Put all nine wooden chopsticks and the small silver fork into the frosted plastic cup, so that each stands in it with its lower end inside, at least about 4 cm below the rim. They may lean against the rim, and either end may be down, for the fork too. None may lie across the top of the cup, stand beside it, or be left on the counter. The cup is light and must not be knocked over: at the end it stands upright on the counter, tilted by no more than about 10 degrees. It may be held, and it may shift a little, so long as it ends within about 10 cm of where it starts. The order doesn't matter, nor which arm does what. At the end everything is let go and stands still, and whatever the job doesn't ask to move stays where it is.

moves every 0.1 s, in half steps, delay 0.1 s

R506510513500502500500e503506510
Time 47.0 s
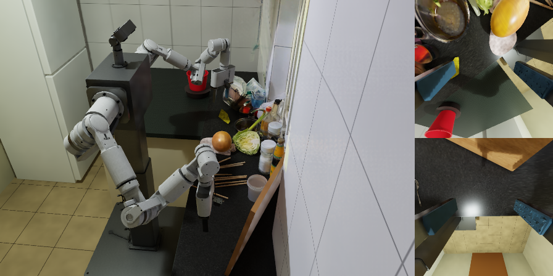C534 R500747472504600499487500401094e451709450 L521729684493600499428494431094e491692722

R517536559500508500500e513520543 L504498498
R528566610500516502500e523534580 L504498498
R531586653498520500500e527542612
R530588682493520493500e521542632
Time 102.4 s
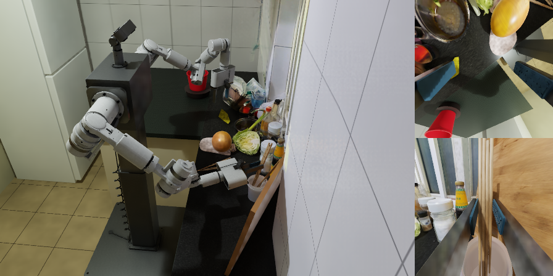C534 R563742551595490530530500405022e462709478 L521729684493600499428494431094e491692722

R496528500
R496528502
R498528502
R496528500
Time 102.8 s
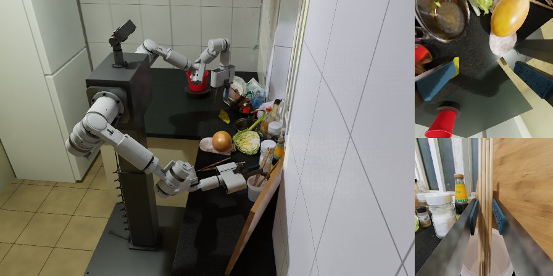C534 R562748550595490530530500404022e461712481 L521729684493600499428494431094e491692722

R496518500
R498506502500498500518
R500500502500498500518
R500500500500500500513
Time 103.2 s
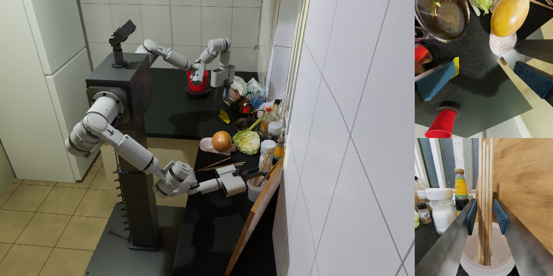C534 R562752551595490530530500405032e460714482 L521729684493600499428494431094e491692722

hold
hold
hold
hold
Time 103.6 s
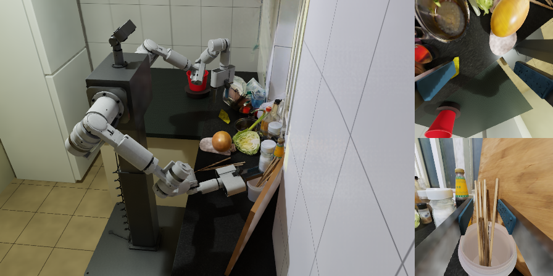C534 R562752551595490530531500405039e460713481 L521729684493600499428494431094e491692722

R477484491496504515518
R451468479491508529518
R447458472494510535527
R451460459492512537519
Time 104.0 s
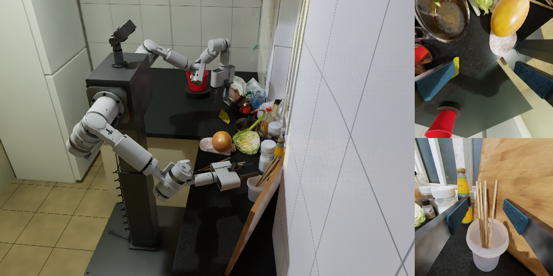C534 R554747549596505527527499404061e462707472 L521729684493600499428494431094e491692722

R458464452492512537527
R460460452494510535518
R466460447494510535509
R470460445494510537500
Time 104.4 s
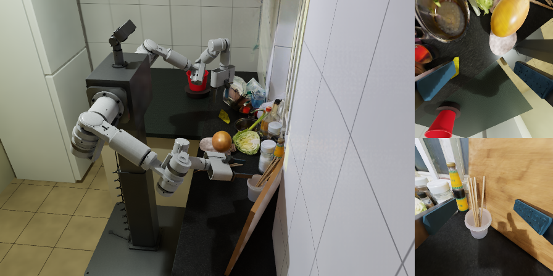C534 R545739539593532518519499402093e467689461 L521729684493600499428494431094e491692722

R475458442494510535500e515384470
R477462440494510537500e505382471
R483460440496510537500
R485458441498510534500
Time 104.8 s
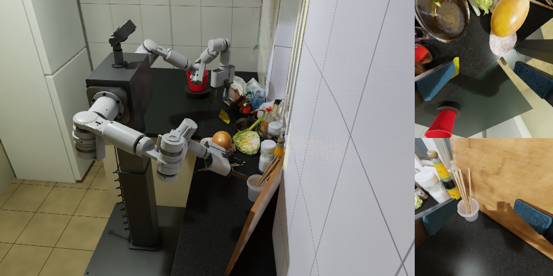C534 R540731527581558510512499401093e468667454 L521729684493600499428494431094e491692722

R487460439498512536500
R489458439498512536500
R492476467500506520500e487454489
R501492492e496480498
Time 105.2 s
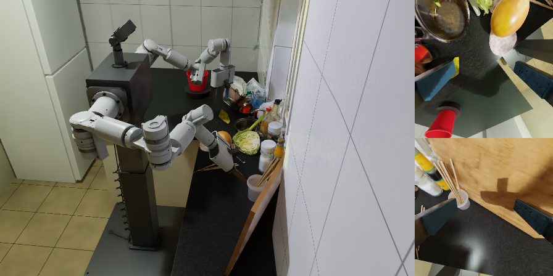C534 R538722514565576503505499400093e465652448 L521729684493600499428494431094e491692722

hold
hold
hold
L501502494500498500500e502502496
L505512477500490502500e504506483
